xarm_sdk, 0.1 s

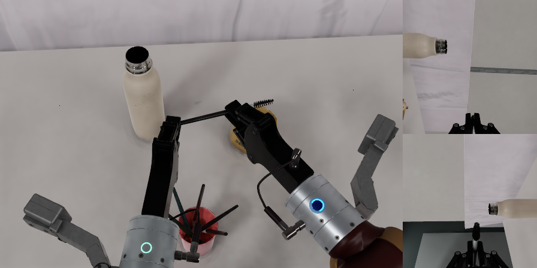R 515 -12 283, 86 52 0, 0 0 -100, 6. L 502 65 283, 97 -22 0, 0 1 100, 4. Camera 168 60 782, 53 -5 -85, -9 -100 0
right.set_servo_cartesian([515.3, -12.4, 283.3, -90.2, 0.0, -58.9])
right.set_gripper_position(70)
left.set_servo_cartesian([502.1, 64.7, 283.1, 90.0, 0.4, 77.0])
left.set_gripper_position(54)

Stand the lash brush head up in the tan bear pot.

right.set_servo_cartesian([516.8, -14.1, 283.7, -90.1, 0.2, -59.5])
right.set_gripper_position(0)
left.set_servo_cartesian([500.9, 65.0, 283.6, 90.2, -0.2, 77.0])
left.set_gripper_position(302)
